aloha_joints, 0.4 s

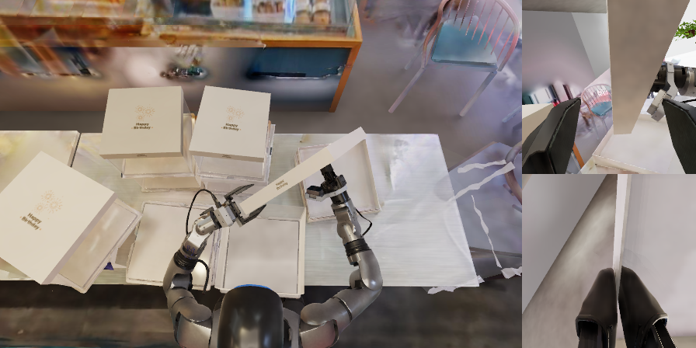R joints -53 -62 39 17 -61 12 -29, 429 -182 310, 81 44 38, -57 52 63, 2. L joints -41 36 -10 -20 -34 13 -28, 314 2 318, 44 -86 27, -79 -51 -34, 59. Camera 59 -10 1056, 40 0 -92, 0 -100 0
[-0.718, 0.620, -0.176, -0.349, -0.597, 0.232, -0.495, 0.72, -0.926, -1.084, 0.688, 0.302, -1.068, 0.215, -0.499, 0.03]

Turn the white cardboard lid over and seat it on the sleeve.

[-0.724, 0.619, -0.175, -0.354, -0.597, 0.233, -0.493, 0.71, -0.944, -1.076, 0.667, 0.317, -1.059, 0.225, -0.510, 0.00]
